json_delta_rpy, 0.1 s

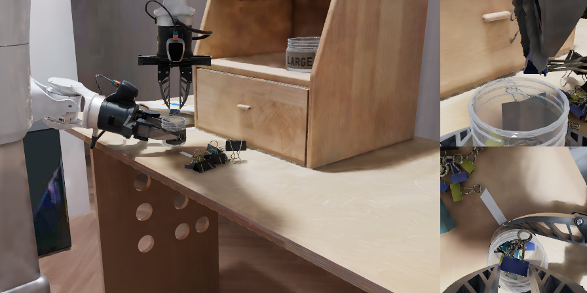R 380 63 97, 0 0 -100, -84 54 0, 19. L 381 73 35, 69 -68 -26, -70 -71 0, 50. Camera -197 -792 323, 61 74 -29, 77 -64 -1

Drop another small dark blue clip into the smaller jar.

{"right": {"position": {"x": 1.1, "y": 2.5, "z": -3.1}, "grip": 0.15}, "left": {"grip": 0.10}}
